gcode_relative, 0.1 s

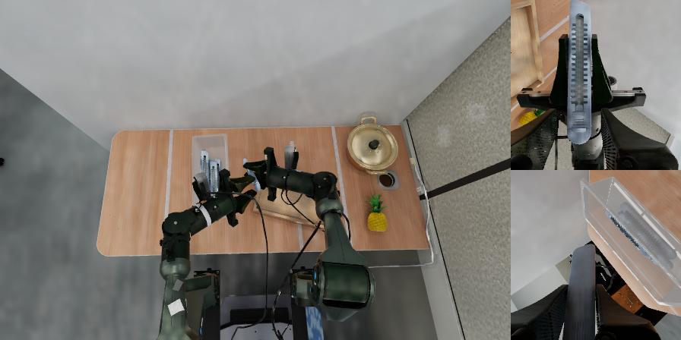R 316 14 183, 36 86 -36, -61 -8 -79, 23. L 254 10 233, 56 -74 -36, 61 8 79, 40. Camera 62 -3 931, 32 0 -95, -1 -100 0

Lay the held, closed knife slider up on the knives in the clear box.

T1 G91 G1 X0.0 Y0.0 Z0.0 A0.0 B0.0 C0.0 S0.0
T2 G91 G1 X0.8 Y-2.9 Z-1.1 A0.0 B0.0 C0.0 S40.0
